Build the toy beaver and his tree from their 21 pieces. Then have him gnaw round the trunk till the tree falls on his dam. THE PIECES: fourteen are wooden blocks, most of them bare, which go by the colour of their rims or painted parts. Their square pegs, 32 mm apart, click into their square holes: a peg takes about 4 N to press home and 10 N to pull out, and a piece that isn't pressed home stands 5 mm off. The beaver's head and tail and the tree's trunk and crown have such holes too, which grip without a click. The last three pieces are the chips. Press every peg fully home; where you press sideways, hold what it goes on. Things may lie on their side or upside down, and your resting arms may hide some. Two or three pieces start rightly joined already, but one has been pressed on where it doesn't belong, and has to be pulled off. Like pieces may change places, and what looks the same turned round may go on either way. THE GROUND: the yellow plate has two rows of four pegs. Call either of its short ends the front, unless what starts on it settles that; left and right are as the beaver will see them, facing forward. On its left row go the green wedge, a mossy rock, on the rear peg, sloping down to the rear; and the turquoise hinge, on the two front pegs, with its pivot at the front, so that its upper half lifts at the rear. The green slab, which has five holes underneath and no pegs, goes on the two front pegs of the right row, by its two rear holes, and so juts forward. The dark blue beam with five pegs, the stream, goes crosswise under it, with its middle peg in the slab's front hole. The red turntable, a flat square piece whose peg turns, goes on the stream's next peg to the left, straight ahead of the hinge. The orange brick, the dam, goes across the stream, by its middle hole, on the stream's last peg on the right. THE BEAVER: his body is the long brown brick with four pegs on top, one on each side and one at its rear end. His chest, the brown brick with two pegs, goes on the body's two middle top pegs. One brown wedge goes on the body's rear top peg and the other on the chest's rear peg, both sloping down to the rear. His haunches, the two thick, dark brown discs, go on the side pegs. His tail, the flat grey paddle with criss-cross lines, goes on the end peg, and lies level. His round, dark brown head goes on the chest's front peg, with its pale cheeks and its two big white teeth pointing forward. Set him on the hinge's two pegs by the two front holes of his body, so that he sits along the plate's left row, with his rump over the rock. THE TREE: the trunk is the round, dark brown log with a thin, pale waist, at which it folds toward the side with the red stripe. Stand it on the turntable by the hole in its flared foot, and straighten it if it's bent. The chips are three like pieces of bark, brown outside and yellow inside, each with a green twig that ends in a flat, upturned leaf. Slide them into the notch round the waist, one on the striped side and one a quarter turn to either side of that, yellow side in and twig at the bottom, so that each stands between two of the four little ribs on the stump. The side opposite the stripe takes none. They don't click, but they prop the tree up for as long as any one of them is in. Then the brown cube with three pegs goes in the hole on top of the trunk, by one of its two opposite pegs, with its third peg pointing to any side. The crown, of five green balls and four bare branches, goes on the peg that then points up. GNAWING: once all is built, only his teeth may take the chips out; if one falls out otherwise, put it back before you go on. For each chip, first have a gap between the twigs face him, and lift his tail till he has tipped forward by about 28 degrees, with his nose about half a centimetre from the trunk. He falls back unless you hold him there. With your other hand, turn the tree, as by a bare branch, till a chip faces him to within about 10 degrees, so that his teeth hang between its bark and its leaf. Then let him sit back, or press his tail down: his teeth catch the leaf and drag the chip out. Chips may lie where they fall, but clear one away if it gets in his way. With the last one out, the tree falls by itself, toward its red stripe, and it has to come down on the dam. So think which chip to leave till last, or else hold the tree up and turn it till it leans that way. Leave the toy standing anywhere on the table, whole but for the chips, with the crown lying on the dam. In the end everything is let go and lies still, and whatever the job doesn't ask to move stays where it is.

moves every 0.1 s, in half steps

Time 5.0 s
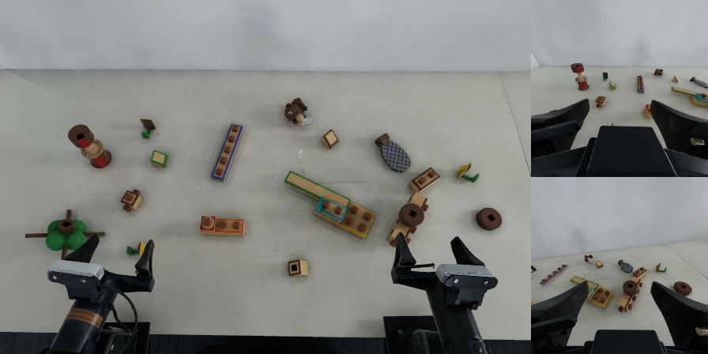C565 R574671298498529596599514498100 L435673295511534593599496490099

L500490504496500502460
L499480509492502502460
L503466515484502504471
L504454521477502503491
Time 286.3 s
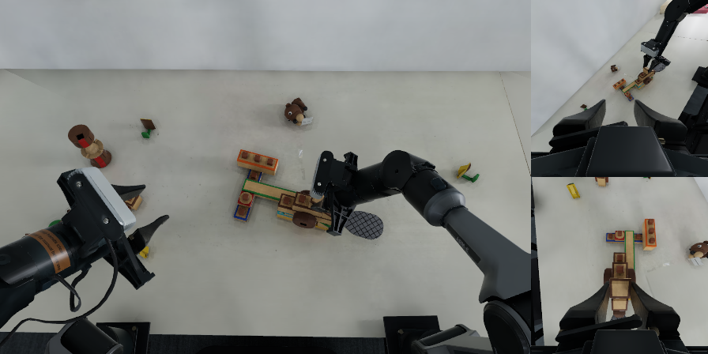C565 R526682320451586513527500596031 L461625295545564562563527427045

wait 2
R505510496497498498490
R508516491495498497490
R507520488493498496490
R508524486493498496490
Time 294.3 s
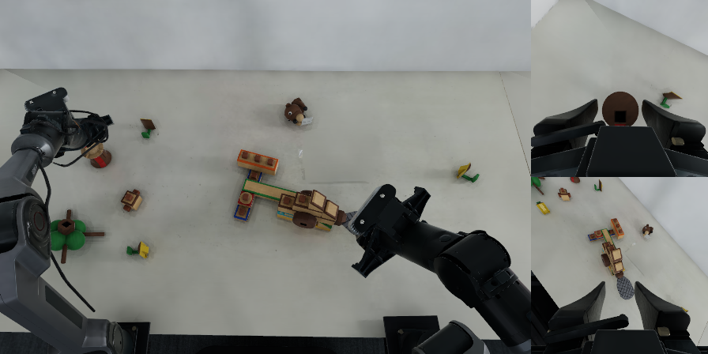C565 R543659303468580550564479574045 L394690359476587542587500549064

L497498501502500501460
L500500500502500501460
L501500498500500500460
L501500498500500500460
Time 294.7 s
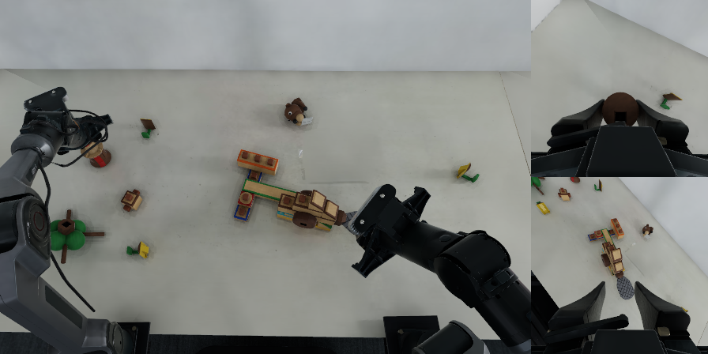C565 R543659303468580550564479574045 L394690360476587543587500549047

L501502498500500500460
hold
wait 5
R487514499502494501500 L501480498
R473528498502490501500 L499462497
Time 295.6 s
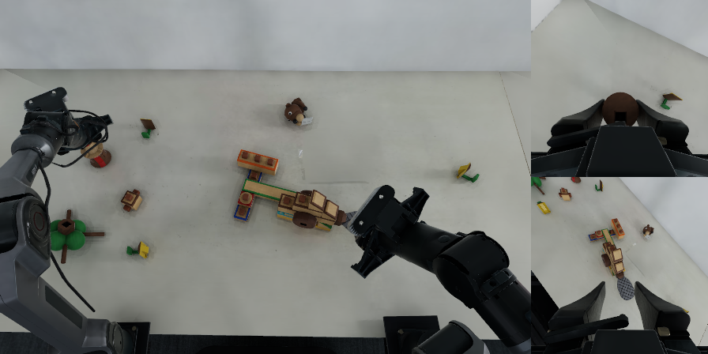C565 R542660302467580550563479575045 L394690359476587543587500549047

R450556494502482504500 L533438503500506500490
R433576489504476505500 L565418512502514501490
R432586482505474507500 L616416516503526499490
R436584475505474507500 L655426515501534498490
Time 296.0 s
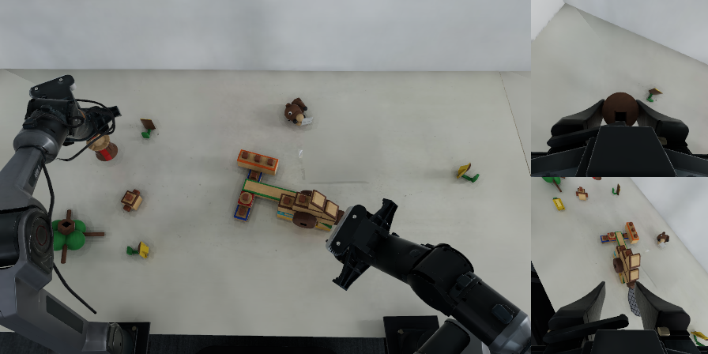C565 R532672300458577548553479582045 L404680360479587545591501542047

R454564476503480506500 L676442502499538497490
R465546480502484504500 L681450491499540497490
R481524489501492503500 L680454476501538498490
R489512496 L676458467501536498490
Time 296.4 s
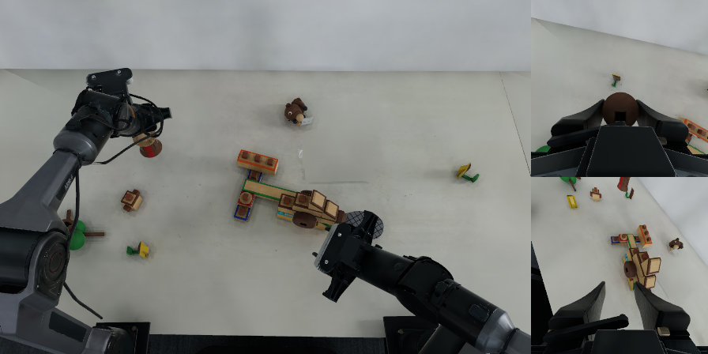C565 R527678297452575546547478586045 L434673359490587548598500520047

R494508499 L672462454501536498490
R497508498 L667468442500538500490
R498508499 L662472427499538502490
R500508500 L656480417499538502490
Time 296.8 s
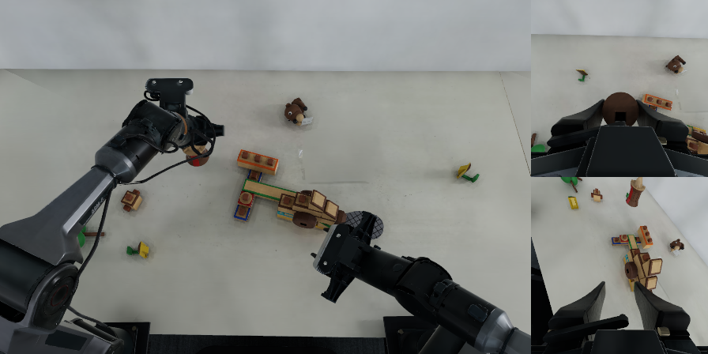C565 R527678296451575545547478586045 L464669350502587549600499497047

R500506500 L643490407499536502490
L632498403499534502490
L600520419501524503490
L571540437501516503490
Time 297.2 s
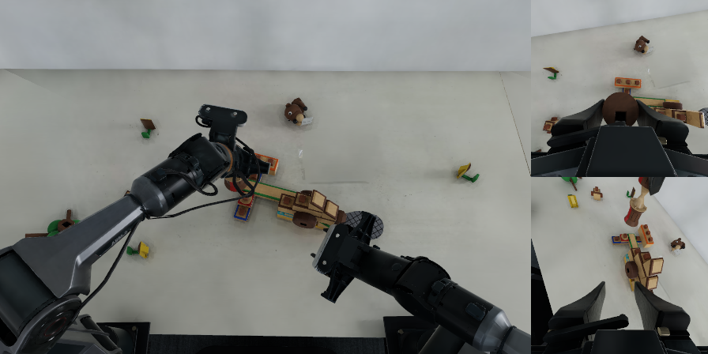C565 R527679296452575545546479586045 L485671335510587548598500478047

L537546464502508501490
L522542482
L510526494
L505514499
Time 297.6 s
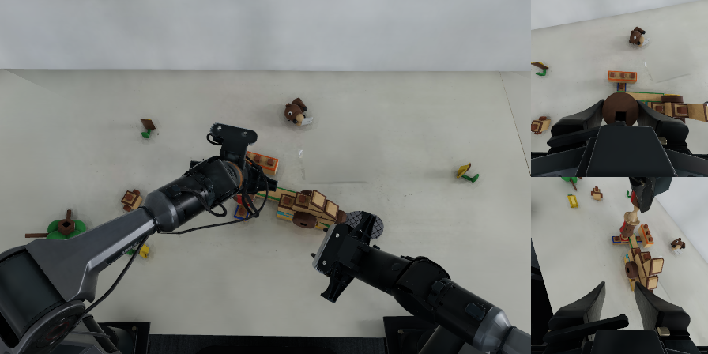C565 R527679296452575545547479586045 L488676332511587549597501477047

L504504500
L504502500
hold
hold
hold
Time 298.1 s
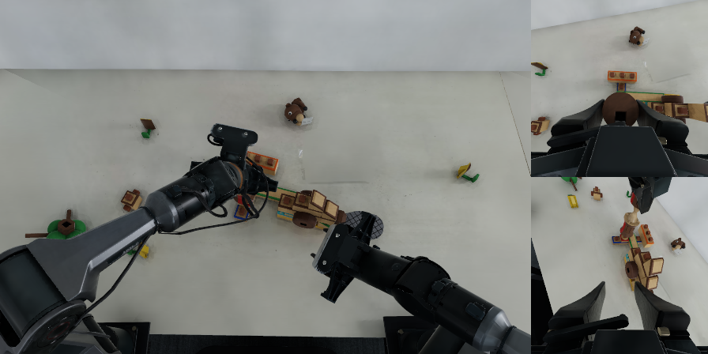C565 R527679296452575545547479586045 L488677332511587549597501476047

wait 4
L500498500498502499490
L497502501
L501502498
L505504496498502499490
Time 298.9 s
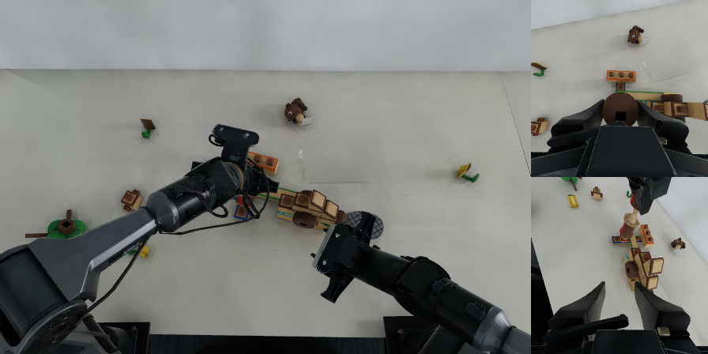C565 R527679296452575545547479586045 L488677332512587548597501475047

L503506495
L502508497
L500508496
L500506496
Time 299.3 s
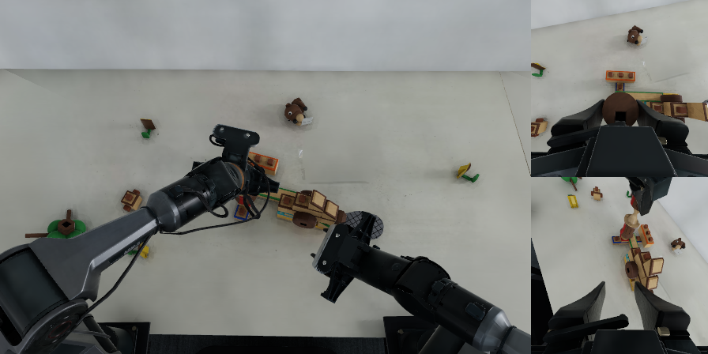C565 R527679296452575545547479586045 L489677332512587548597500475047

L499506495
L499506495
L499506495
L499504497
hold
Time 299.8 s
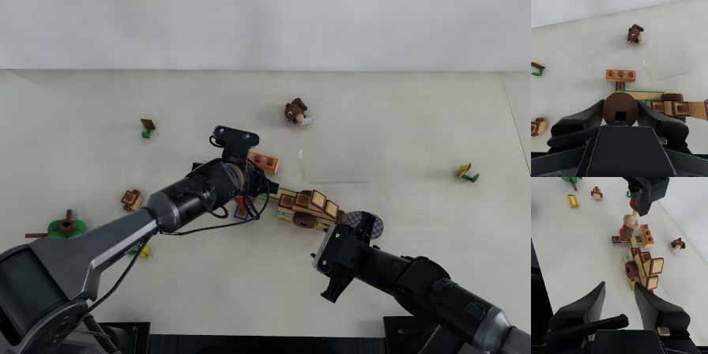C565 R527679296452575545547479586045 L489678331512587548597500475047

hold
hold
L501502498
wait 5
L497500501
L496502502
L497502501
L496502502
L496504502
L498504503
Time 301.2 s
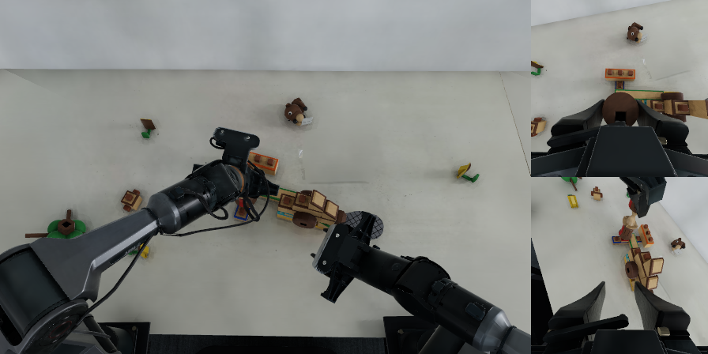C565 R527679296452575545547479586045 L489679331512587547597500475047

L498506503
L496508502
L496510502
L495514501497498501490
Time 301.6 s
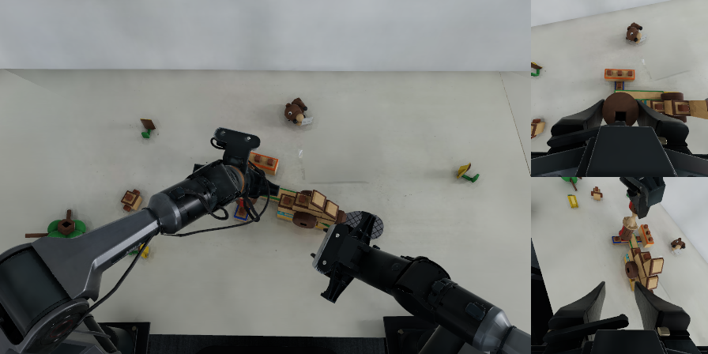C565 R527679296452575545547479586045 L489679331513587548597500474047

L495512501
L496512500
L494510499
L496510500
L496510500
L496510500
L496508500
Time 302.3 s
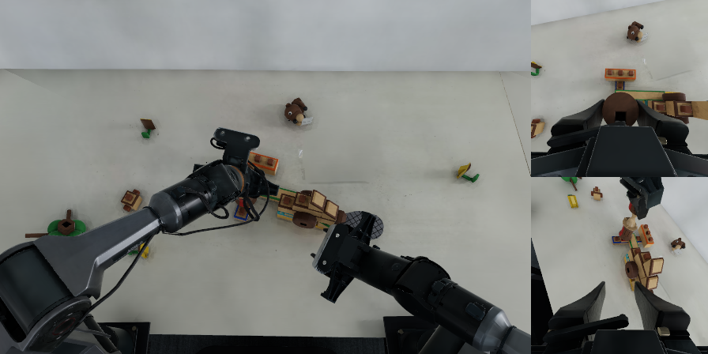C565 R527679296452575545547479586045 L489680332512587547597500474047

L497506498
L497502498
L497502498
L497502498
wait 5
L494512494496500502490
L490520490495500504490
L488526489494500506490
L487528486493500508490
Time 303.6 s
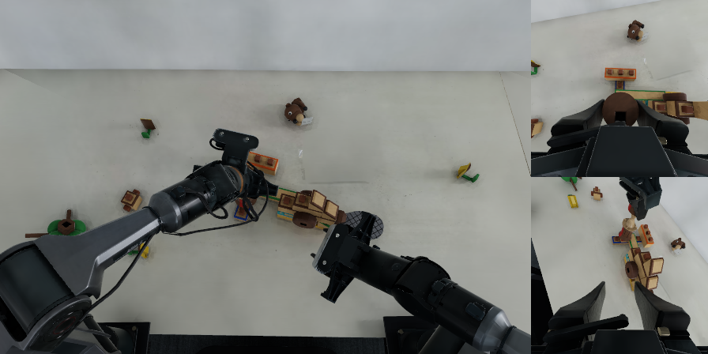C565 R527679296452575545547479586045 L488681332513587547597499475047

L490526485495500509490
L493526484496500507490
L491524488496500507490
L489524491494500506490
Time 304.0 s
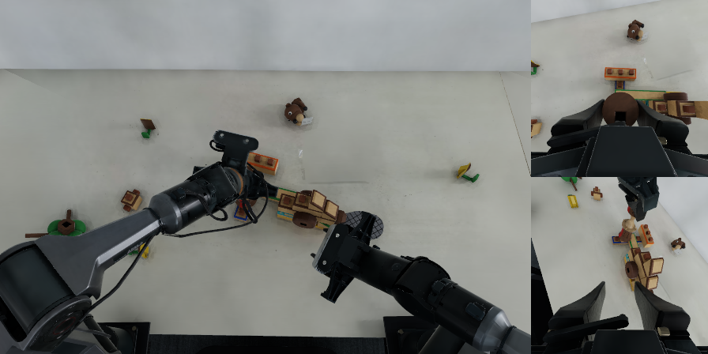C565 R527679296452575545547479586045 L488682331513587548597499474047

L490524490492500507490
L490524490493500508490
L496512495495500504490
L501498503500500500490
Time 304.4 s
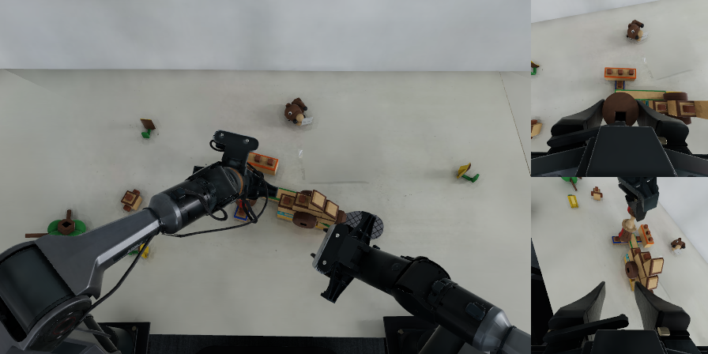C565 R527679296452575545547479586045 L488682331513587548597499474047

L502496504
L502496504500498500490
L502496504
L502498504
L502498504
L502498504
L501496503
L501498503
L501498503
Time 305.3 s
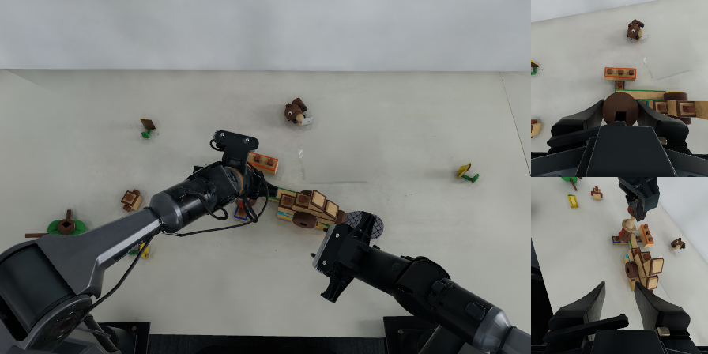C565 R527679296452575545547479586045 L489682332513587547597499474047

L501498503
hold
hold
hold
L503496499500496500490
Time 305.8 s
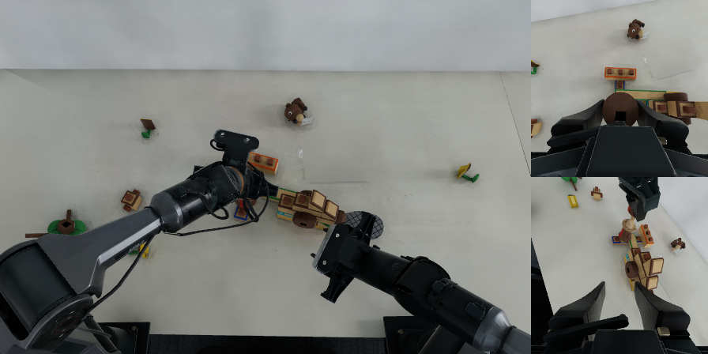C565 R527679296452575545547479586045 L489682332513587547597500475047

L504494498500492500490
L503496499500482500490
L503496499501476498490
L503496499501478498490
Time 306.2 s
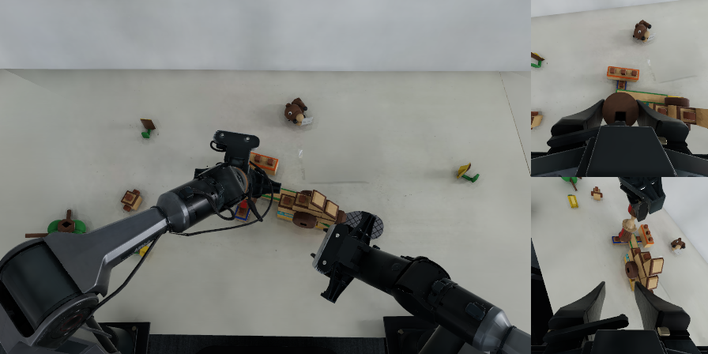C565 R527679296452575545547479586045 L489682332507588548599500485047

L503496499501480498490
L503496499501490498490
L504494498
L504494498
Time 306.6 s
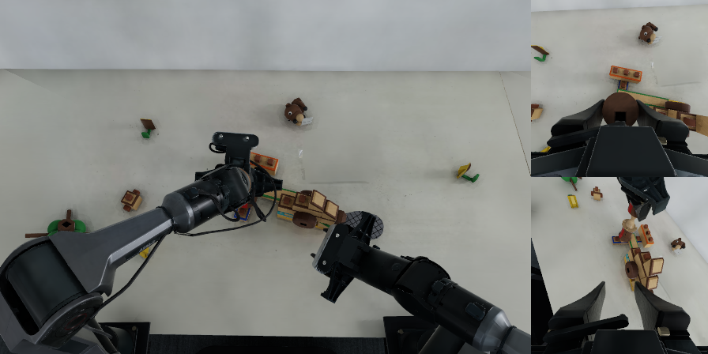C565 R527679296452575545547479586045 L488682332504588548600500491047

L505496499
L505496499
L505496499
L504496498
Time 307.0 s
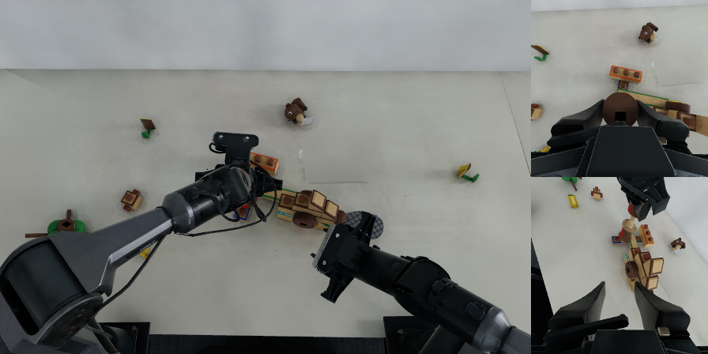C565 R527679296452575545547479586045 L488682332504588548600500492047

L503496499
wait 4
L501498498500500500515
L501498498500500500515
L501482491500500500513
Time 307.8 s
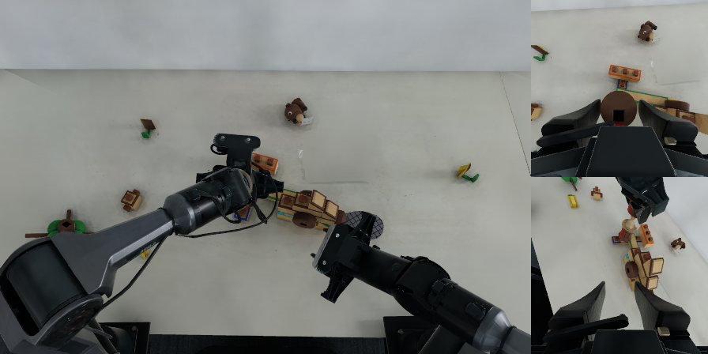C565 R527679296452575545547479586045 L489682331504588548600500491061

L496468486
L494430478502500497500
L493400473503500495500
L466412531503506490500
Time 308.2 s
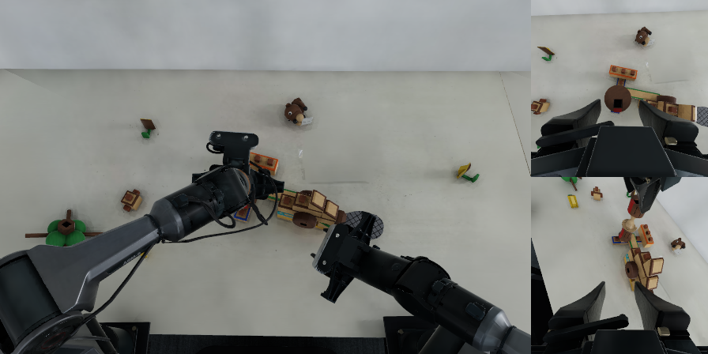C565 R527679296452575545547479586045 L489672327506588548600498491061

L437440589502512489500
L405484625504512493500
L391510633506512494500
L380534625508510498500
